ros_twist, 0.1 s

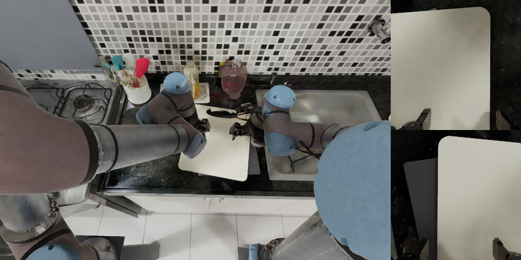R 446 -183 49, 3 15 -99, 17 97 16, 87. L 479 27 45, -3 -16 -99, 17 97 -16, 88. Camera 72 1 806, 49 2 -87, 2 -100 -1

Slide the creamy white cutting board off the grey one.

right_twist: {linear: {x: 0.000, y: -0.002, z: 0.005}, angular: {x: 0.00, y: 0.00, z: 0.00}}
right_gripper: {position: 0.088}
left_twist: {linear: {x: 0.000, y: 0.000, z: 0.000}, angular: {x: 0.00, y: 0.00, z: 0.00}}
left_gripper: {position: 0.088}
